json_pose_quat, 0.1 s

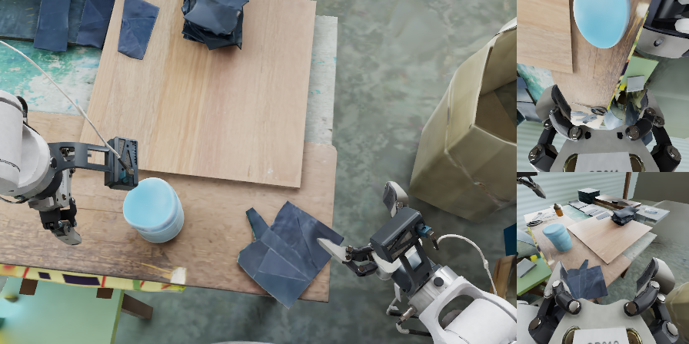R 380 -89 177, 69 71 -14, 72 -70 -2, 126. L 351 310 182, 5 -9 -99, -98 -21 -3, 126. Camera 154 23 930, 34 3 -94, 10 -99 0
{"right": {"position": [0.380, -0.089, 0.177], "rotation": [0.261, -0.697, -0.288, -0.602], "gripper": 0.126}, "left": {"position": [0.351, 0.310, 0.182], "rotation": [0.021, 0.776, -0.629, 0.048], "gripper": 0.126}}

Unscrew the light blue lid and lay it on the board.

{"right": {"position": [0.364, -0.039, 0.155], "rotation": [0.301, -0.674, -0.316, -0.595]}, "left": {"position": [0.358, 0.291, 0.175], "rotation": [0.017, 0.701, -0.713, 0.023]}}
